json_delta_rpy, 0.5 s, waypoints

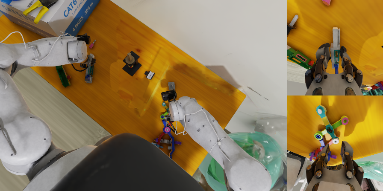R 386 -16 52, 1 1 -100, 79 -61 1, 37. L 337 528 36, 15 10 -98, 58 -81 0, 30. Camera 182 20 1039, 19 16 -97, 63 -78 0

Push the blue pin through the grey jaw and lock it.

{"right": {"position": {"x": -5.9, "y": 11.7, "z": 16.1}, "rotation": {"roll": 1.2, "pitch": 5.0, "yaw": -10.8}}, "left": {"position": {"x": -4.1, "y": -16.6, "z": 30.4}, "rotation": {"roll": -0.2, "pitch": -0.5, "yaw": 4.5}, "grip": 0.13}}
